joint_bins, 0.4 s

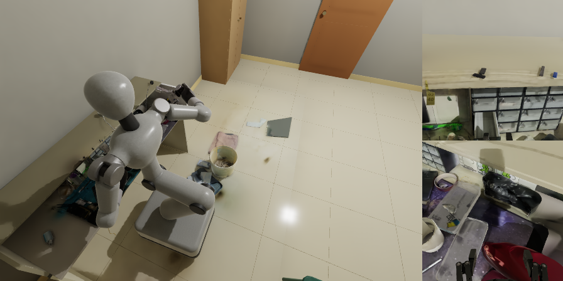R joints -55 43 60 -90 33 8 68, 257 -537 159, 71 38 -59, 48 -88 1, 69. L joints -10 20 69 -101 -32 1 60, 401 -6 90, 95 -13 -28, -11 -99 6, 26. Camera -610 515 1236, 24 -61 -75, -93 -36 0

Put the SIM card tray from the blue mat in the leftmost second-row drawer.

128 128 128 128 128 128 128 255 117 139 128 128 138 134 81 95
